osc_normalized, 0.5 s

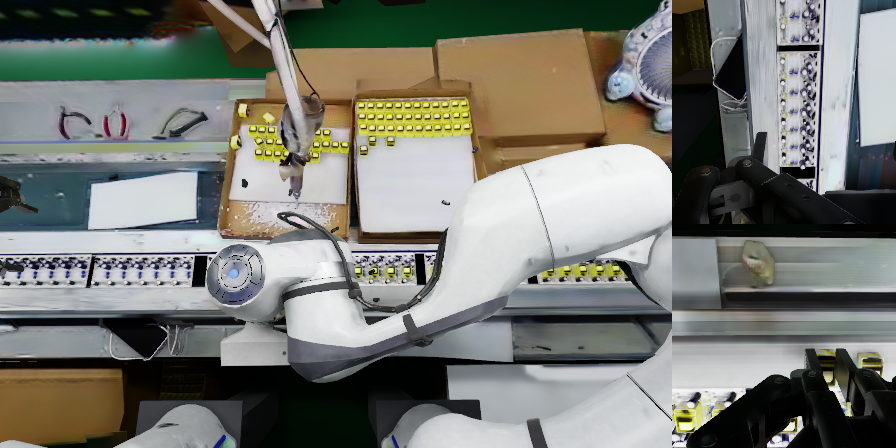R 251 60 15, -3 0 -100, -1 100 0, 17. L 338 433 201, 0 0 -100, 100 0 0, 88. Camera 191 -54 762, 29 1 -96, 0 -100 -1

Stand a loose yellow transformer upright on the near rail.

[0.000, 0.000, -0.070, 0.007, -0.003, 0.004, 1.00, 0.000, 0.000, 0.000, 0.000, 0.000, 0.000, -1.00]
